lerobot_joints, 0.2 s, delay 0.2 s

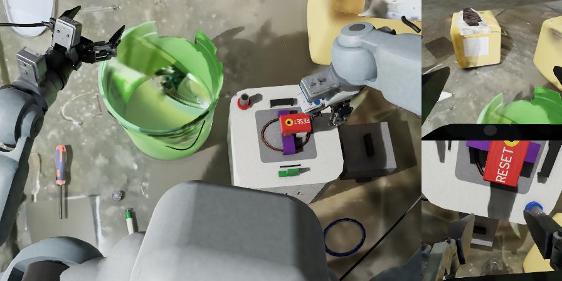R joints -122 -62 66 98 35 -13 -49, 467 -170 360, 5 -1 -100, 85 53 3, 54. L joints 79 -46 -52 -121 -46 36 10, 534 322 519, 92 -27 -30, -28 -96 0, 101. Camera -5 9 1450, 32 5 -95, 16 -99 0
{"right_j1.pos": -122.3, "right_j2.pos": -62.2, "right_j3.pos": 65.7, "right_j4.pos": 98.3, "right_j5.pos": 35.1, "right_j6.pos": -13.2, "right_j7.pos": -48.7, "right_grip.pos": 53, "left_j1.pos": 79.2, "left_j2.pos": -46.2, "left_j3.pos": -51.8, "left_j4.pos": -121.0, "left_j5.pos": -46.0, "left_j6.pos": 35.8, "left_j7.pos": 9.8, "left_grip.pos": 100}

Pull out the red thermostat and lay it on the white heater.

{"right_j1.pos": -123.1, "right_j2.pos": -65.0, "right_j3.pos": 70.4, "right_j4.pos": 98.6, "right_j5.pos": 44.4, "right_j6.pos": -23.8, "right_j7.pos": -48.7, "right_grip.pos": 54, "left_j1.pos": 79.2, "left_j2.pos": -46.2, "left_j3.pos": -51.8, "left_j4.pos": -121.0, "left_j5.pos": -46.0, "left_j6.pos": 35.8, "left_j7.pos": 9.8, "left_grip.pos": 100}
